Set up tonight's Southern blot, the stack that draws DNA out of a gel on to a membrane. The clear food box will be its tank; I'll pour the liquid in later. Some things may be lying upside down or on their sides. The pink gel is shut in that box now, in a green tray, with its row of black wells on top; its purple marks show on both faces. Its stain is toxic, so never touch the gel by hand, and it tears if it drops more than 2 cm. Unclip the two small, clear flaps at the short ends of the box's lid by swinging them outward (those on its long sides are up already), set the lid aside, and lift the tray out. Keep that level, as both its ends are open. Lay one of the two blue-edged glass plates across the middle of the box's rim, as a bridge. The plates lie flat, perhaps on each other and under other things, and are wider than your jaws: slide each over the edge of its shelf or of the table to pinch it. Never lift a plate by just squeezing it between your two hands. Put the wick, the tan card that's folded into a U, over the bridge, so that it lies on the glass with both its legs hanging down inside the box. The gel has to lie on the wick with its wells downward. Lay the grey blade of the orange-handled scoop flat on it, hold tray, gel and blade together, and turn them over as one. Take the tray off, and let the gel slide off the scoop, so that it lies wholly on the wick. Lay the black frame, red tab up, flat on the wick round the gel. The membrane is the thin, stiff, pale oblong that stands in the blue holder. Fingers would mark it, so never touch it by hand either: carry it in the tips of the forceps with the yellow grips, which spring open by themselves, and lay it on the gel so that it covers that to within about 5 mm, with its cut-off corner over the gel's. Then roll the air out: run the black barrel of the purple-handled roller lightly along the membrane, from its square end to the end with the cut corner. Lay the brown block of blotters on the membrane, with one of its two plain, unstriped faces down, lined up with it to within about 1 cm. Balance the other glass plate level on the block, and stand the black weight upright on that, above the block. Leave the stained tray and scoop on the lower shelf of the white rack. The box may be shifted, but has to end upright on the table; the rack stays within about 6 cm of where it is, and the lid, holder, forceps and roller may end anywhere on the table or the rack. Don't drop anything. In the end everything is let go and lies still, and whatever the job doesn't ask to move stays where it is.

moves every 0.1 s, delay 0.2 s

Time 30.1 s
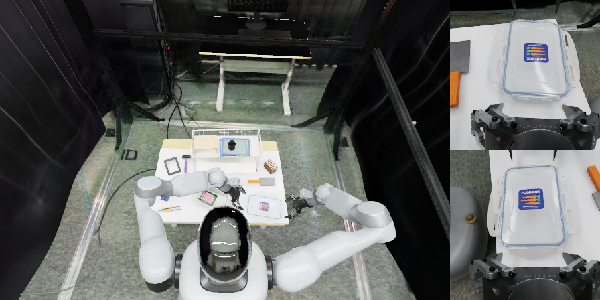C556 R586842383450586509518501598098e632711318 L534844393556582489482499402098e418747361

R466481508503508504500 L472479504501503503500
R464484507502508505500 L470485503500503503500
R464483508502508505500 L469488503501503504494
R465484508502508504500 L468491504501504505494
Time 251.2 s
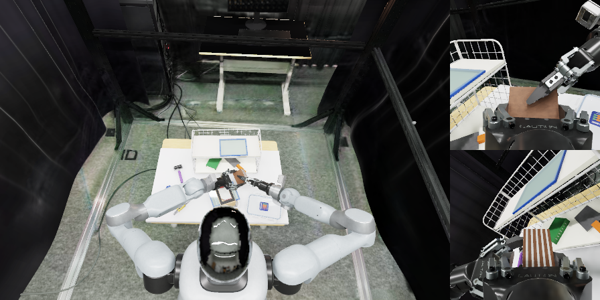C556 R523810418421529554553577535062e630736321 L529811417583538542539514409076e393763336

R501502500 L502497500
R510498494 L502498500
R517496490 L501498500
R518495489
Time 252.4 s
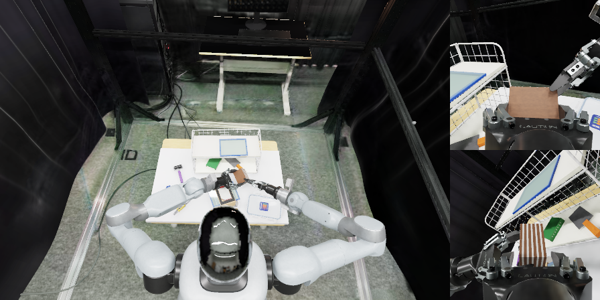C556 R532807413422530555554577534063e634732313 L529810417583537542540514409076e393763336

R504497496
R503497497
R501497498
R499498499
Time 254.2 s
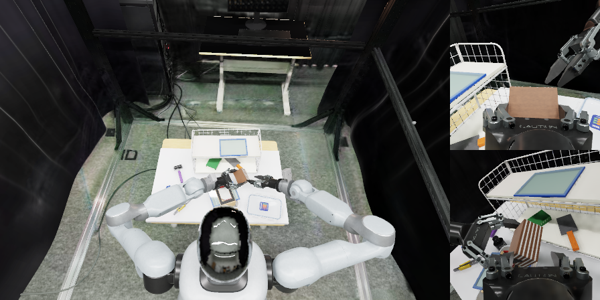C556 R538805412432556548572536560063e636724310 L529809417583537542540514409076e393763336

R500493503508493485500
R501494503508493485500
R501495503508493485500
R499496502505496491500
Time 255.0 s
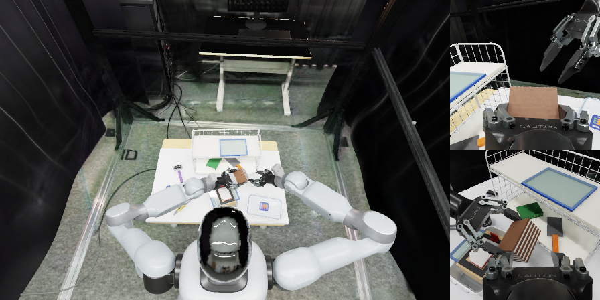C556 R539802414447570548568501574063e635720312 L528810417582539541539513409076e393761336

L478497485490501515490
L479502484490501515490
L478508485490501514490
L479516484490501513490
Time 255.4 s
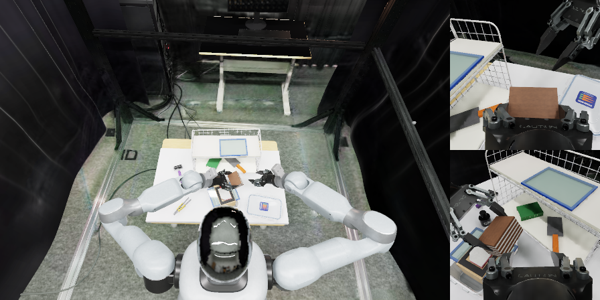C556 R539802414447570548568501574063e635720312 L519810411572561533536508407076e389753338

L481517488492501512490e500470514
Re499494502 L486515490494501510490e501460518
Re499493502 L486514495495500508490
L488515495496500507490
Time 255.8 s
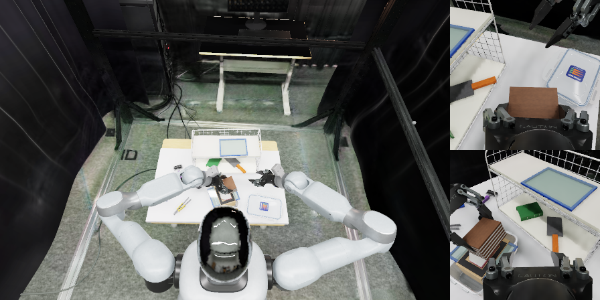C556 R539802414447570548567501574063e635720313 L512814405560577524533503406076e389744343

L490512496497500506490e504478510
L492509497497500504490
L492508499498499503490
L493508498498499503490e504484507
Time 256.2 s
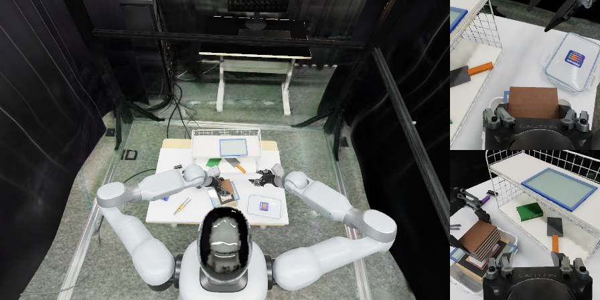C556 R539802414447570548567501574063e635719313 L508818403553583519532501405076e391733347

L495506499498500503490e506480508
L494506499499500504490
L493507499498500503490
L496505499e505484506
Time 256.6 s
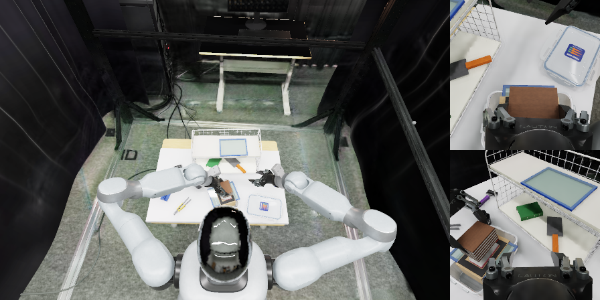C556 R539802414447570548567501574063e635718313 L507820402550585517533500405076e393728350

L496503502e504484505
L496503502
L497504501
L498502501
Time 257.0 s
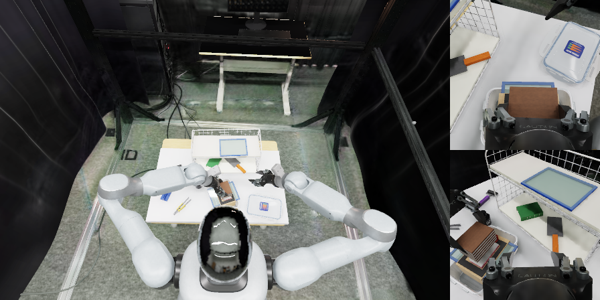C556 R539802414447570548567501574063e635718313 L506821402548586515532499405076e394723351

L498502501
L498502501
L498501501
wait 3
L500505500501500501490
L500509500
L502510498
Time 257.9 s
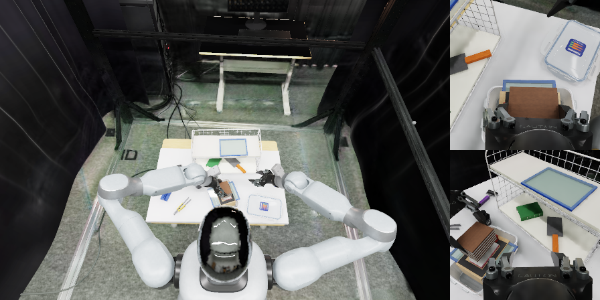C556 R539802414447570548567501574063e635718313 L505822402548586516533499406076e394723351

L501508500e509484508
L501506501501500501490e511479510
L498503502
L500504499
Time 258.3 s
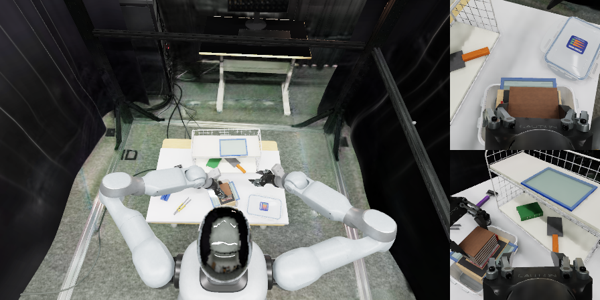C556 R539802414447570548567501574063e635718313 L505825402548586517533500406076e396722353

L501504500e509487506
L501506500e511484508
L499503501
hold
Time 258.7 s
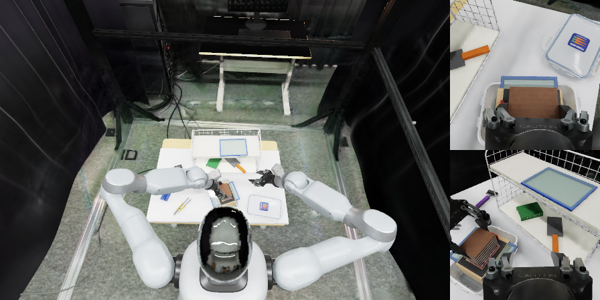C556 R539802414447570548567501574063e635718313 L505827402547587517533501406076e399718355

L500500501500500501516
L500500501500500500516
L500500500500500500513
hold
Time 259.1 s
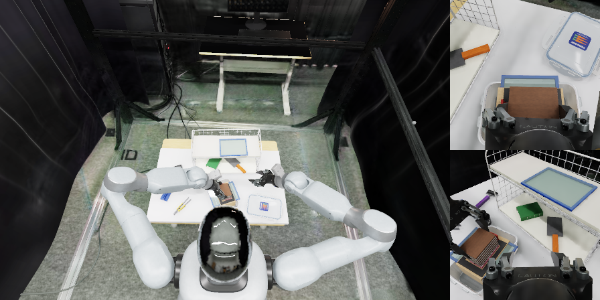C556 R539802414447570548567501574063e635718313 L505828402547587517533501406082e400716356

hold
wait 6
R494495513499505499500 L496491498
R489491526498509498500 L491482496
R483486532499510499500 L489478496
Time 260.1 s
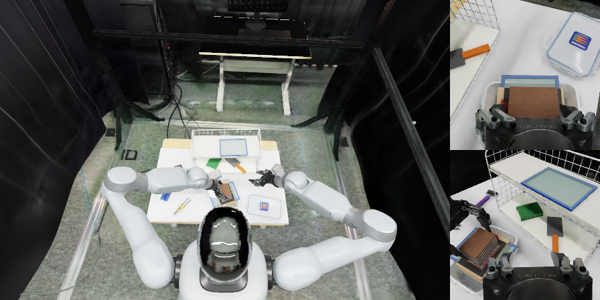C556 R539802415448570548569501572063e634718314 L505827402546587517533501406090e400715355

R491491522500506499500 L494487496e500477497
R491492521499506499500 L489490499501499498495e496479492
R490491528498510499500e482487528 L480490501502499496495
R483486533499510499500e476483533 L473489501502498494500
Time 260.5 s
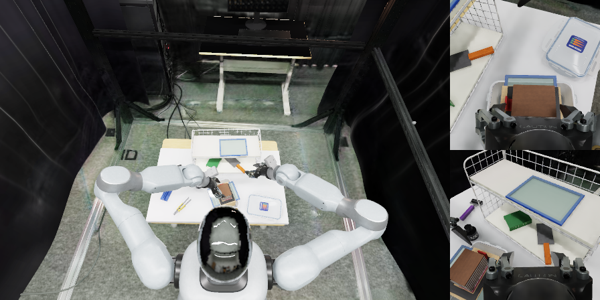C556 R535799425455572552577502564063e630717324 L501820401547586518533501406090e396709352

R492491521499506498500 L483493501501498497500
R493494521499506498500 L482494502502498496492
R490494529498510499500 L477492504503498493492
R483491534498510499500e468486531 L466494506503496492494
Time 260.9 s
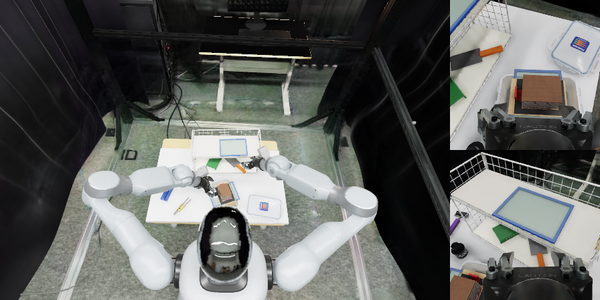C556 R531795435463575555584502554063e622712335 L493816403552583521536501407085e389707344

R491496521499506499500e478484520 L481496504502498495500
R494496523500507498500 L480499504502497495492
R492500529498510498500 L476498506504497493492
R483497534498510499500 L465502506504496493494
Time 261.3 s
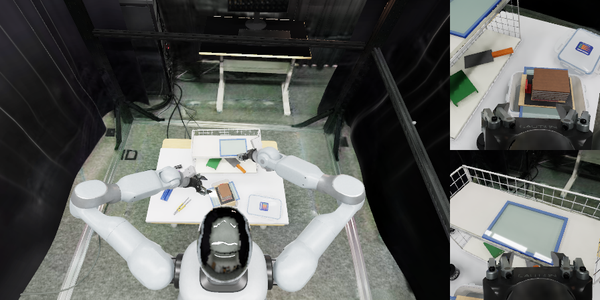C556 R527793446471576558590502543063e613708345 L484814405559577526539501408078e381709335

R492499522498507499500e475491516 L479502504502498496500
R493501522498507499500e472490516 L479505505502497496491
R491502529498510498500 L475506505503497493491
R486501535499511498500 L465512506503496492493e488519477
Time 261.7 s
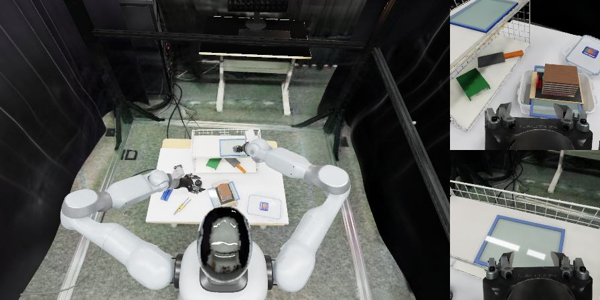C556 R522793456479579558595502531063e602707354 L475813407564570531542502409071e375712327

R491502523499507499500 L477508505502498496500e493514486
R494503521499507500500 L479506507502497496492
R493504523498508500500e467499512 L481503507503498495492
R489504522498507499500e464498512 L474510504502497496494
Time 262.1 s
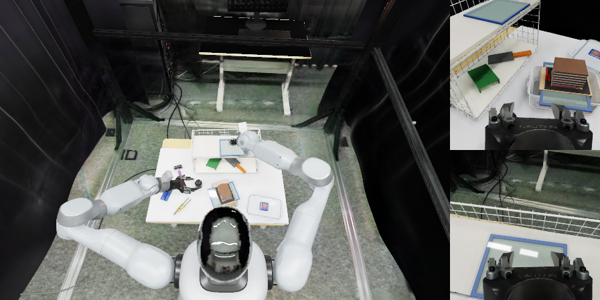C556 R518793466487580558598501521063e590706361 L466817408568564535546500411063e371717321

R495501521499506498500 L480507504502498496500
R498501517499506499500 L484507503501498497500
R498503510499504500500 L488505503
R498505506 L494503501
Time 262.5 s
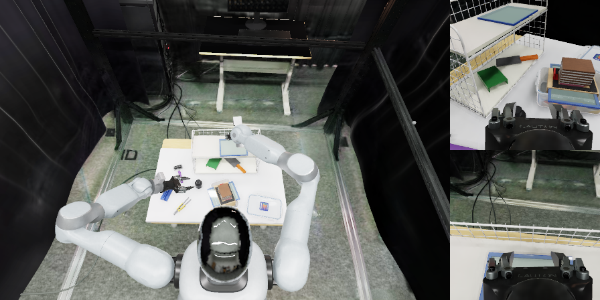C556 R515794475494582557600500510063e577707366 L458818411572557540548500412056e370719319

R499508504500502500500 L497502500
R498509502 L499502499
R498508501 L498502500
R499507502 L498501500
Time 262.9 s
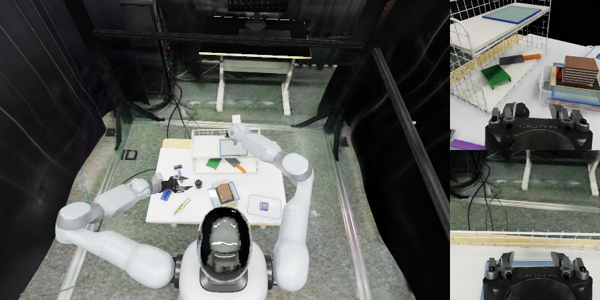C556 R515796478496582557600500506063e573709367 L457819412572556540549500413056e370720319

R499508502499501500500
R498508502
R500506501
R500503500
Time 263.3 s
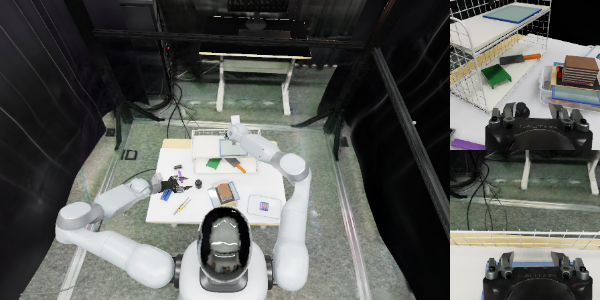C556 R514798479497582557600500505063e572710368 L456819412572556540549500413056e370720319

R500502499
R500502499
R500503499
R499503499
R500502499
hold
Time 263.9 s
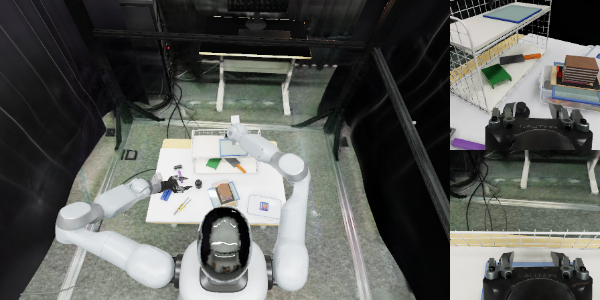C556 R514798479497582557600500505063e571711368 L456819412572556540549500413056e370720319

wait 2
R500504500
R501508499
R502510500
R501510500
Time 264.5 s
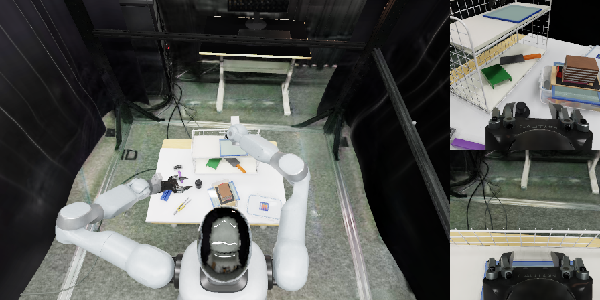C556 R514799479497582556600500505063e571711368 L456819412572556540549500413056e370720319

R501506500
R500502500
R500501497
R500501493
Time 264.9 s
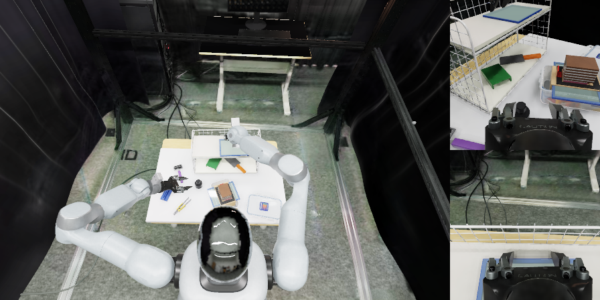C556 R515802479497582556600500505063e571713368 L456819412572556540549500413056e370720319

R501501488
R501501486
R500502485
R500502487
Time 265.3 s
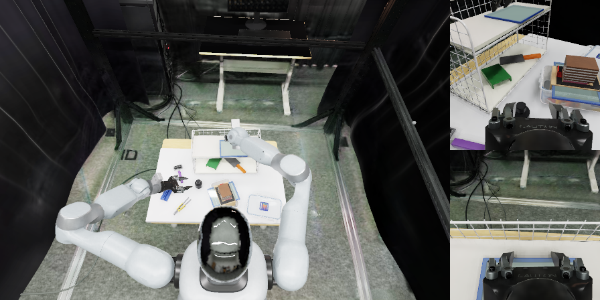C556 R515802476497582557600500505063e573712368 L456819412572556540549500413056e370720319

R500501488
R499501492
R499502493
R500502493
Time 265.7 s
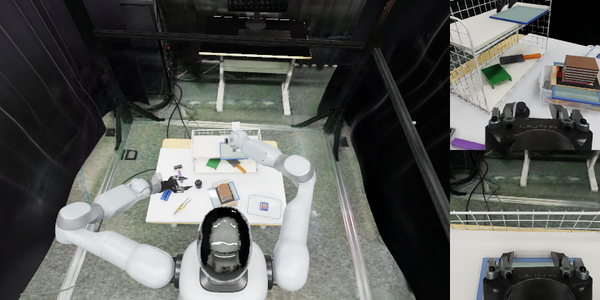C556 R515802473497582557600500505063e576711367 L456819412572556540549500413056e370720319

R500502492
R500502491
R500502492
R500502494
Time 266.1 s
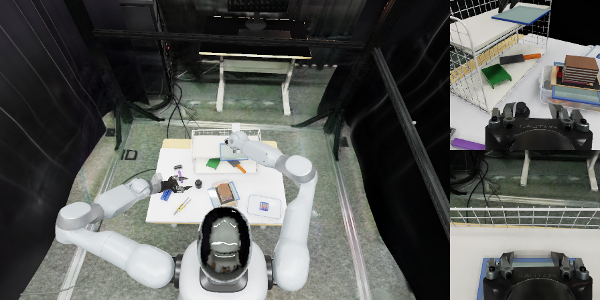C556 R515802471497582557600500505063e577710366 L456819412572556540549500413056e370720319

R500502497
R500502497
R500502498
R500502498
